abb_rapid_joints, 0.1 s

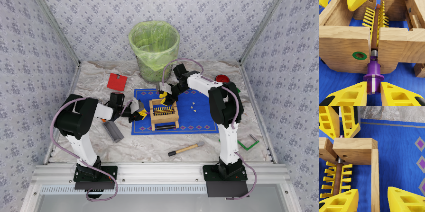R joints 23 125 93 -41 -44 -66, 383 -14 74, -8 71 -70, 99 11 -1, 31. L joints -15 109 40 20 55 44, 315 86 34, 16 -88 -45, -98 -18 1, 13. Camera -112 -2 853, 50 0 -87, 0 -100 -1
T_ROB_R: MoveAbsJ [23.0,125.3,92.6,-40.9,-43.6,-66.2], vmax, fine, tool0;
T_ROB_R: g_MoveTo 31.5;
T_ROB_L: MoveAbsJ [-14.5,109.4,39.8,19.6,54.6,43.7], vmax, fine, tool0;
T_ROB_L: g_MoveTo 12.9;

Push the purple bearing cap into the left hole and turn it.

T_ROB_R: MoveAbsJ [23.1,126.4,92.5,-39.8,-43.1,-65.7], vmax, fine, tool0;
T_ROB_R: g_MoveTo 24.4;
T_ROB_L: g_MoveTo 0.0;
